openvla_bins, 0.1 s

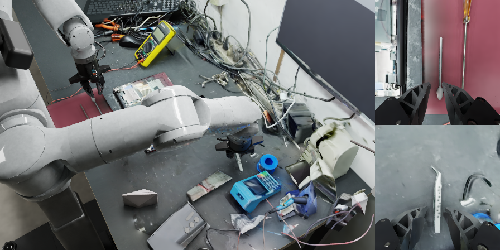R 168 104 1170, 9 47 88, 99 -16 -1, 31. L -339 -116 1305, 4 70 71, -86 39 -33, 18. Camera 1001, 0 -63 -77

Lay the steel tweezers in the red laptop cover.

128 128 128 128 128 128 100 128 111 127 119 131 121 60
